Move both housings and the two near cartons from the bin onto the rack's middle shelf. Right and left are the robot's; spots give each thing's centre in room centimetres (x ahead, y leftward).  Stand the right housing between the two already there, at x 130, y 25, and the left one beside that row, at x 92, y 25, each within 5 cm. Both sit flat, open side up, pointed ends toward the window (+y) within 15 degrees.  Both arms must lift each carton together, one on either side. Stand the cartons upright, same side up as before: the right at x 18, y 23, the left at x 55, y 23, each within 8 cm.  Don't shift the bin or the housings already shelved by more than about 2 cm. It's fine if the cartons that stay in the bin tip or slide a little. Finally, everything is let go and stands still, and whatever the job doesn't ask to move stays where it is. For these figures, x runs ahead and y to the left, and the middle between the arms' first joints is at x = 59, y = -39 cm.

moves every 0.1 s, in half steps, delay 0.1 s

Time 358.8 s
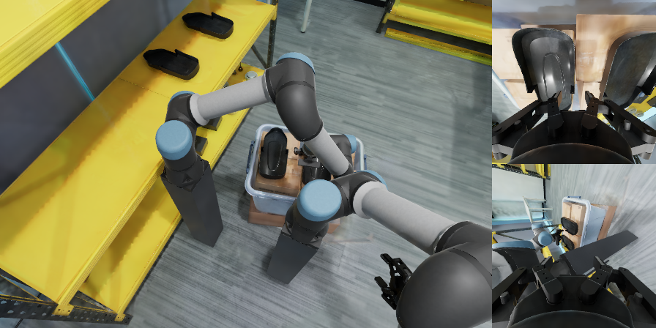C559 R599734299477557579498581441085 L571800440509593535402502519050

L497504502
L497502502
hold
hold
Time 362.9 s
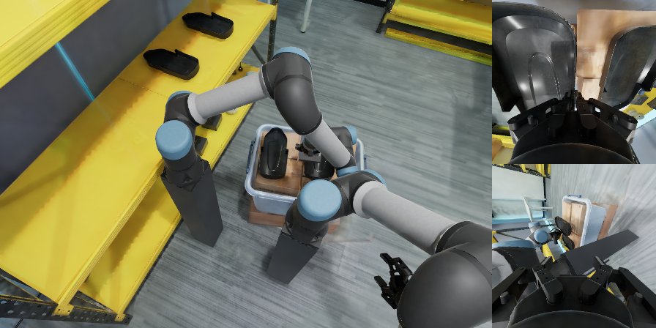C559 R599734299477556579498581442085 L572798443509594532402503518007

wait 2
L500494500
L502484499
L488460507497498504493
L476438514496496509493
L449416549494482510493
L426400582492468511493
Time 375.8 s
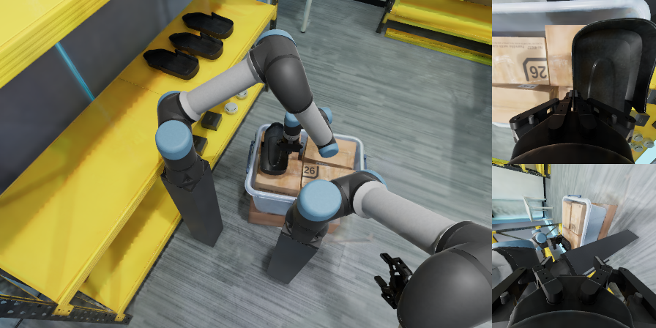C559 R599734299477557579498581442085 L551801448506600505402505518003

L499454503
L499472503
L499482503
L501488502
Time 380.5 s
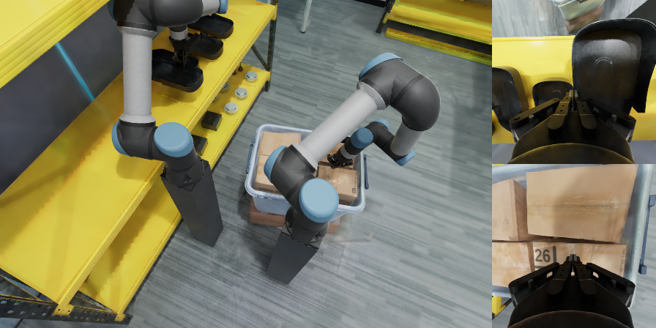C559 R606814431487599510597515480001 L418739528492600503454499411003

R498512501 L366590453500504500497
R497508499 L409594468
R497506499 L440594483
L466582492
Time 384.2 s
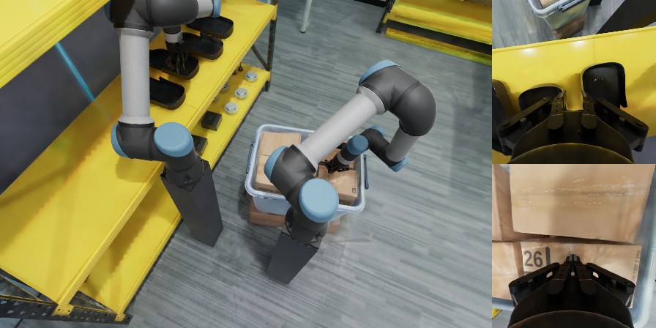C559 R604824428487599510597515480001 L427740521497600491440491421032

R492506465 L739554432474540489490
R496504477 L738566423478542489483
R497502486 L737574417480542488483
R500492491 L735578413484542488482
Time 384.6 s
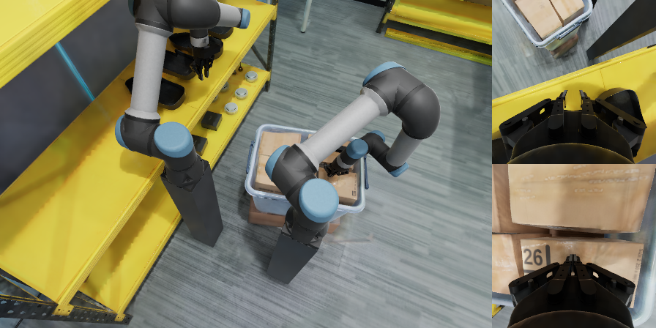C559 R604824425487599510597515480001 L456747513499598481427486433022

R499484494 L733582410486542487486
R500474496 L731582406490542487484
R501466497 L730584404492540486487
R498456480503500505499 L729584401496540484490
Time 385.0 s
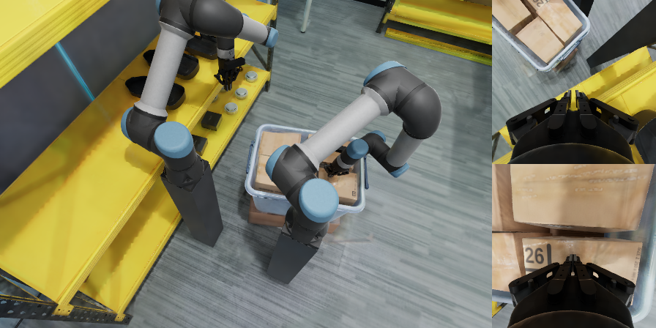C559 R603822424487599510597515480001 L483756503500597476416487448008

R496450463503500510499 L727584397499540482493
R486464421508500523499 L727584395502540478500
R480478385510502535499 L726584393504540477500
R472494355514502545499 L727584390507540476500
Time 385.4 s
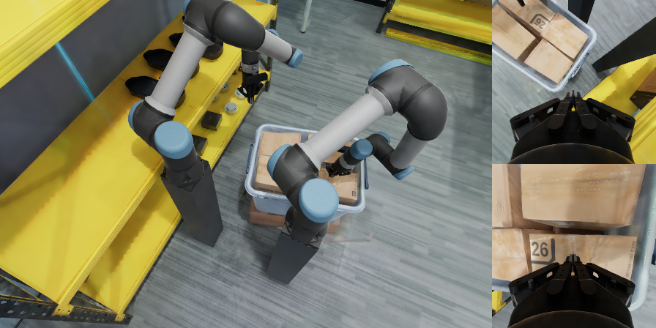C559 R603817418481598511596521481001 L510766491504597475408494463001

R469504337516502550499 L726582388508540473500
R468508355515502547499 L725582387510540472499
R472508379513502541499 L725580382510540469499
R476506420510502526499 L724580380514538467499
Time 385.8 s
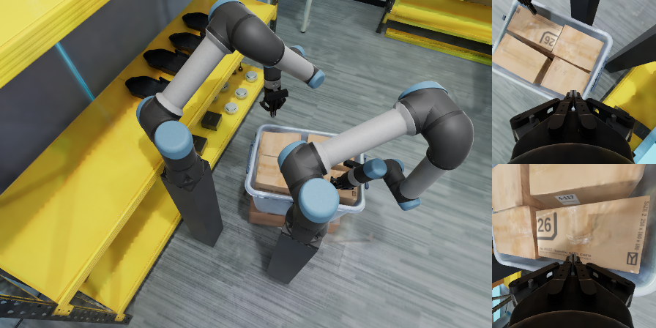C559 R600817400463591517590540482001 L537776478510597477402505478001

R482504451507502517499 L722582377513538465499
R487504473503502510499 L721582375514536463499
R490504487501502506499 L720584373515534462499
R492504493 L717586371514532460499
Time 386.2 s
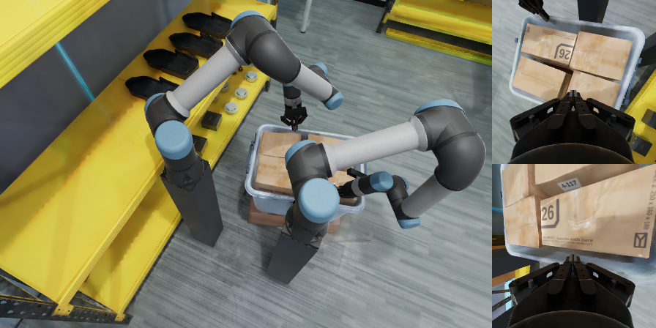C559 R599817394458588519587546483001 L564786464521596480402520494001

R494504497 L714588370516532459499
R495504498 L702596374517528461499
R497502499 L693602377515526462499
L662610392515522469499
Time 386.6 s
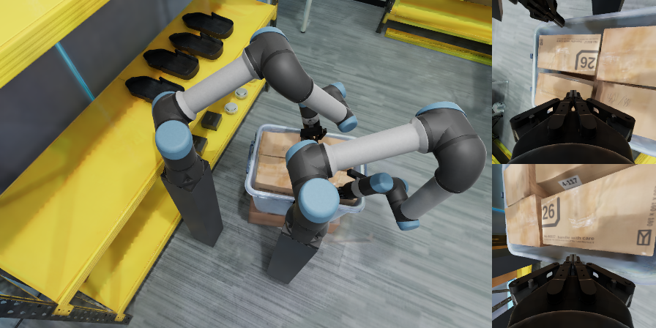C559 R598817393456588519586547482001 L589797449534593483407535508001

L634618407513518474499
L591610433510512481499
L558602456507506487499
L532578475503504494499
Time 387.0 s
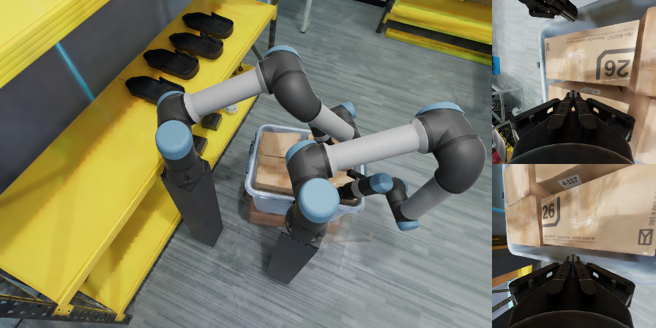C559 R598818393456588519586547482001 L603810439542590486412544517001

L516558487
L508538493
L504522495
L503512498
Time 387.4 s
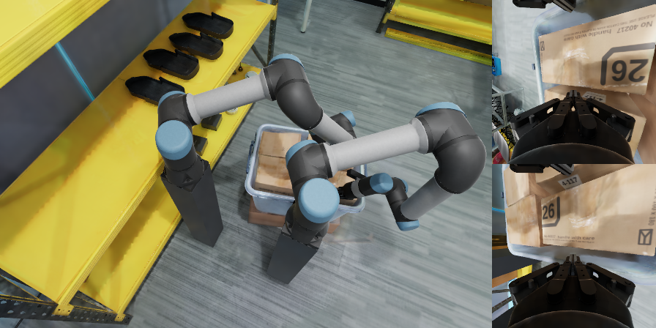C559 R598818393456588519586547482001 L605817438543589486412545517001

L503506498
L503504498
L503502498
L503502498
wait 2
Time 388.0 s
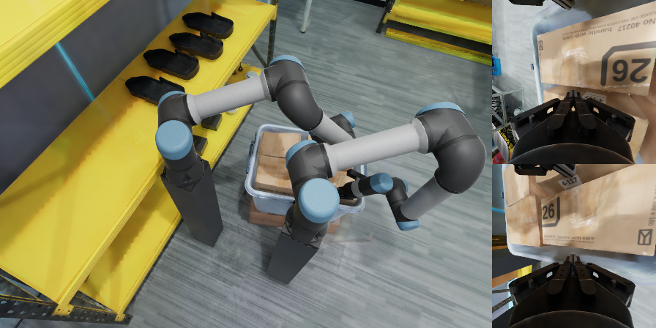C559 R598818393456588519586547482001 L605818438543589486412545518001

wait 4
R499506503500502500499 L508500502500502500499
R500512504500506500499 L515502506500506500499
R500512504500506500499 L515506506500506500499
R500512504 L510512506
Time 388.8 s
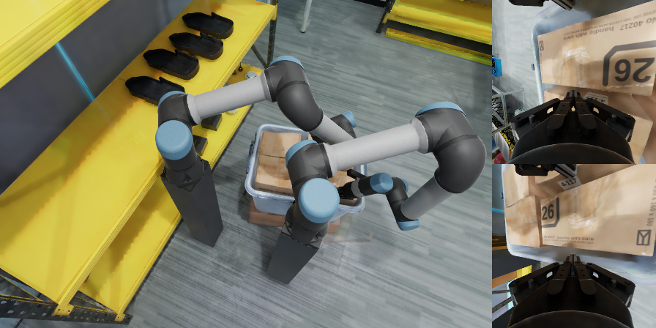C559 R598818394457588520586547481001 L607818438543589485413545519001

R498520501 L505522504
R498528501 L500530504
R496540500 L497540504
R496548500 L497546504
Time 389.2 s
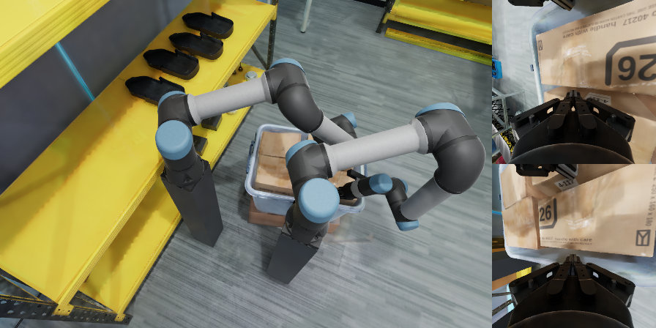C559 R599820394457588521586546480001 L607821438543589484413545520001

R495552498 L498550505
R495556498 L498552505
R496548500 L499546503
R496542500 L499538503
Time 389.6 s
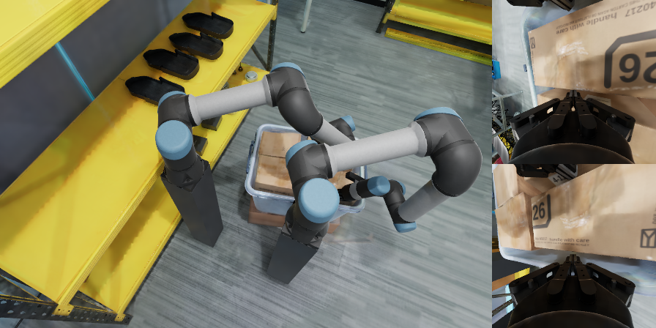C559 R599826394457588521586546480001 L607826438543589484413545520001

R497530506 L497526499
R499520514 L496516497
R498512517 L496508493
R499508519 L496504489
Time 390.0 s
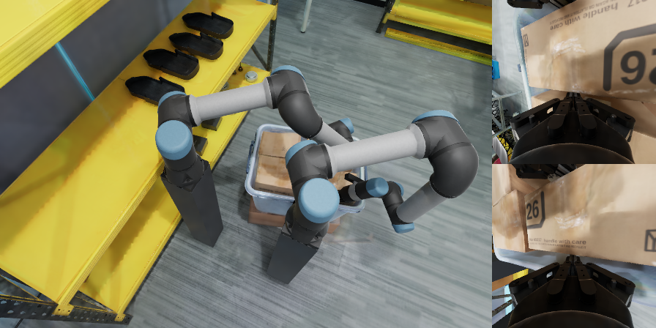C559 R599829395458588521586546480001 L607829438543589485413545520001

R496504514 L495504491
R497504511 L495502491
R495500507 L495496491
R497494506 L497490490
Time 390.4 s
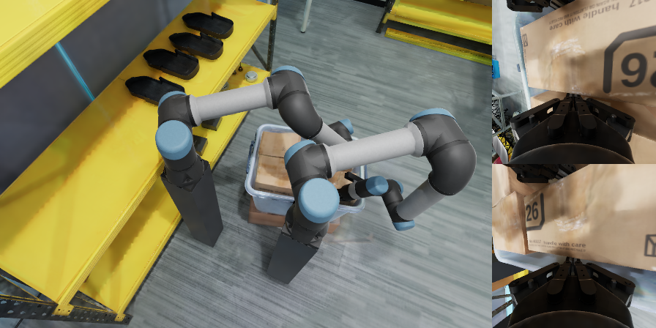C559 R599829396457588520586546480001 L607830437543589485413545520001

R496474505 L498470492
R498454505 L498450492497502502499
R498422505 L500416491
R498394505 L500388491494504501499
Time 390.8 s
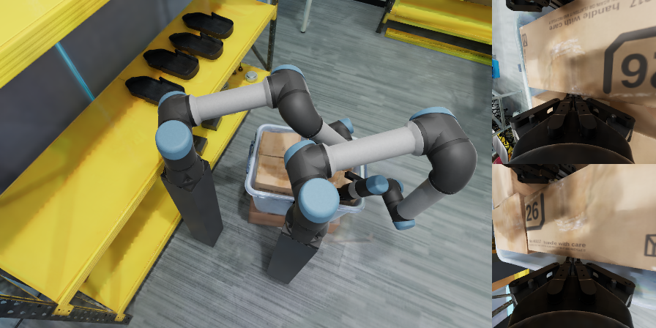C559 R599826396457588520586547480001 L607827437543589485413545520001

R500370504 L500362491494504501499
R500352504 L500344491492504502499
R500340504 L499332494492504502499
R500334504 L499326494492504502499
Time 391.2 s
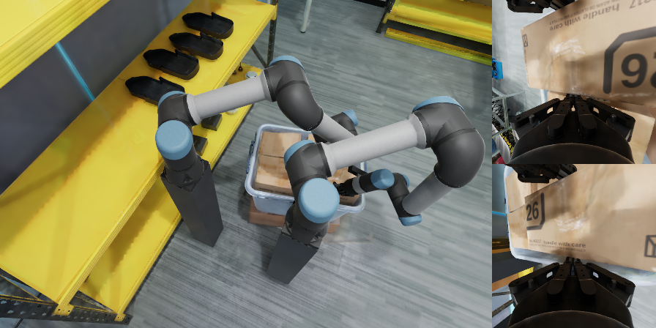C559 R599810396457588520586547480001 L607811437542589483413545520001

R498330505 L498324492492504502499
R498328505 L498322492494504501499
R498336505 L498328492494504501499
R498344505 L496336493494504501499
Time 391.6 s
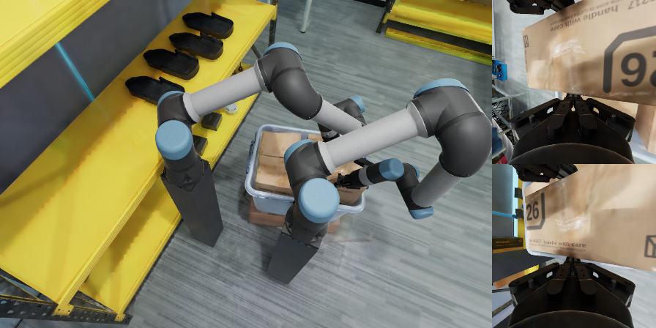C559 R599790396457588520586547480001 L607791437541589480413545520001

R498372505 L496364493
R497396504 L496388493
R497432504 L496424493
R500458504 L496450493
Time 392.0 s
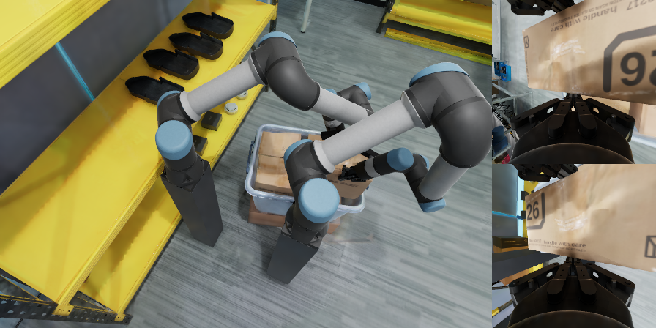C559 R599775396457588520586547480001 L607776437541589479413545520001

R500476504 L498468492
R500488504 L499480494
R500494504 L499486494
R500496504 L499488494
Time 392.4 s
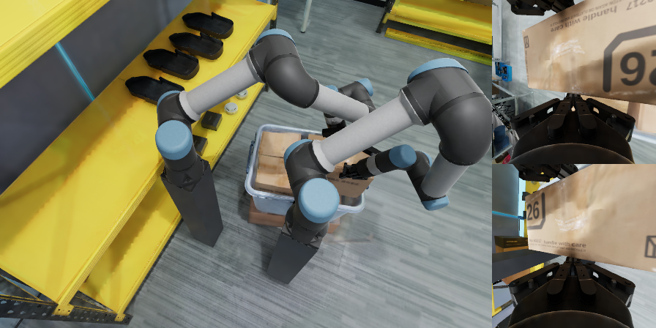C559 R599772396457588520586547480001 L607774437541589479413545520001

R500498504 L499488494
R500498504 L499488494
R500498504 L499488494
R500498504 L499488494
R500498504 L499488494
R500498504 L499488494
R500498504 L499490494
R500498504 L499490494
R500498504 L499490494
R498486508504502500499 L495476496
R494474510 L493464499
R486440519 L483430510
R479408528503500498499 L475398516497500502499
R463370545 L456360536
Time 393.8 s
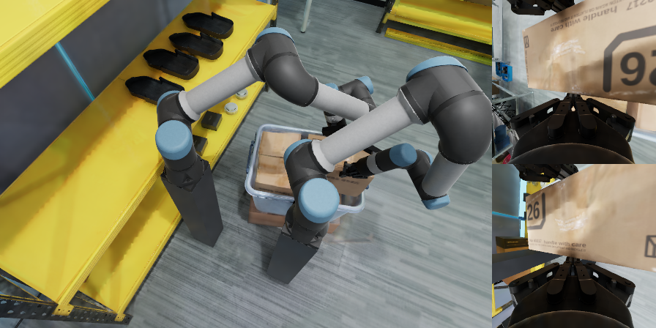C559 R598768398457588521586547480001 L606769438541589479413545520001

R450340562503496498499 L440332552493498504499
R430328584503496498499 L418320575493498504499
R412326601503494498499 L401318594491496505499
R396338617503492498499 L383330611493496504499
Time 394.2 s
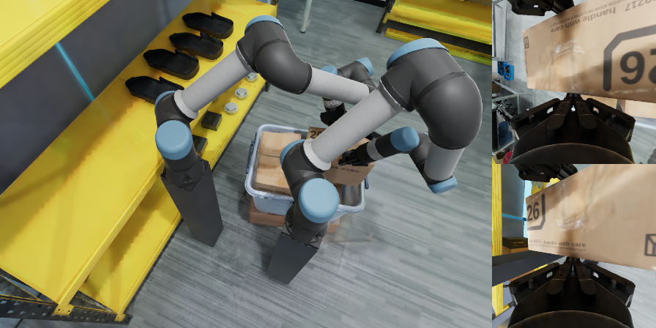C559 R592749405458588521587546481001 L599751446540589478412544519001

R385350630505492497499 L371342622492494502499
R373366639505492497499 L358360631492494502499
R365380644505490497499 L349374636492492502499
R358392647503490498499 L339388639492492502499
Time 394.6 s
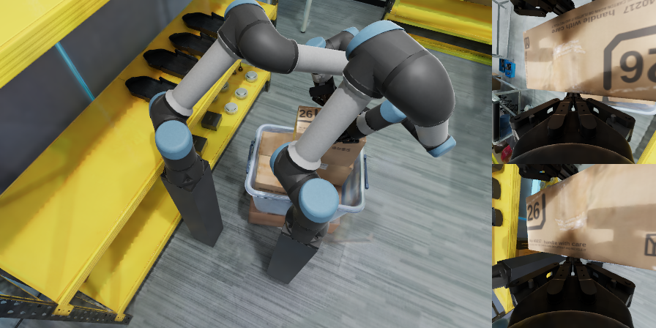C559 R578732421458589520588545485001 L584733462539589476411543515001

R351402649503490498499 L333396640492492502499
R344412648504490500499 L327406637492492502499
R341420646504490500499 L321412636492490502499
R334426642506490499499 L315420632492490502499
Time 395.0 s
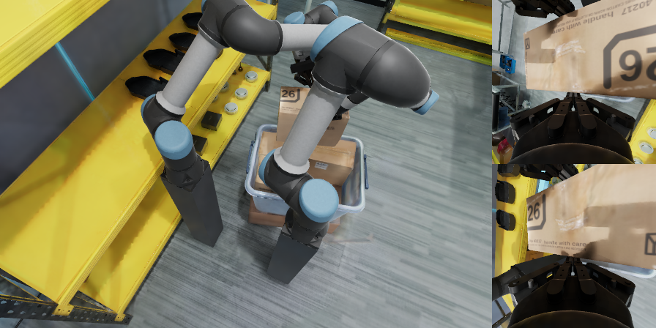C559 R560721438458589519589544489001 L564722480539589475410543511001

R330432640506488499499 L311424630492490502499
R325438634506488499499 L307428625494490501499
R323442630506488499499 L302432621494488501499
R317446624507488501499 L298434614493488499499
